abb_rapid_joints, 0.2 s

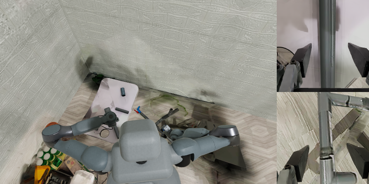R joints -18 17 -76 121 66 -23 31, 272 -239 -110, 36 14 -92, 61 -78 12, 61. L joints -14 -30 72 -126 -144 -1 -74, 367 202 39, 25 6 -97, 30 -95 2, 58. Camera -124 7 1359, 50 -3 -86, -10 -99 -2
T_ROB_R: MoveAbsJ [-18.3,17.4,-76.3,120.9,66.3,-22.8,31.2], vmax, fine, tool0;
T_ROB_R: g_MoveTo 61.3;
T_ROB_L: MoveAbsJ [-14.0,-29.9,72.0,-125.9,-144.1,-1.4,-73.9], vmax, fine, tool0;
T_ROB_L: g_MoveTo 58.4;

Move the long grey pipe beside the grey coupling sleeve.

T_ROB_R: g_MoveTo 62.4;
T_ROB_L: MoveAbsJ [-13.1,-31.5,74.7,-122.8,-142.1,-1.9,-71.2], vmax, fine, tool0;
T_ROB_L: g_MoveTo 58.5;
